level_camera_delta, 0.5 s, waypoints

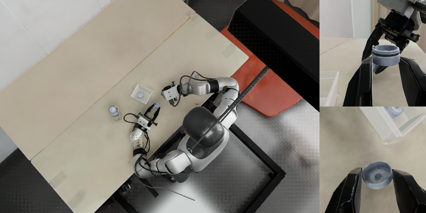R 27 1337 458, -70 72 5, -32 -38 87, 30. L -13 1301 376, 56 -20 81, 82 -1 -57, 25. Camera 1392, 0 96 28, 100 0 0

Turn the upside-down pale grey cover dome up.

R500506493587410495470 L500500500500500500475
